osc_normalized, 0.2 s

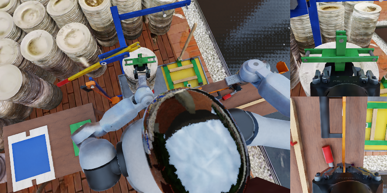R 173 -512 538, -1 -18 -98, 100 -1 -1, 6. L 457 -37 535, 80 -16 -58, -20 -98 1, 56. Camera 50 58 1474, 22 -6 -97, -28 -96 0

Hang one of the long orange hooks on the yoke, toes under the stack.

[-0.011, 0.030, 0.158, 0.000, 0.000, 0.000, 1.00, -0.071, 0.005, 0.076, -0.048, -0.005, -0.204, 0.00]
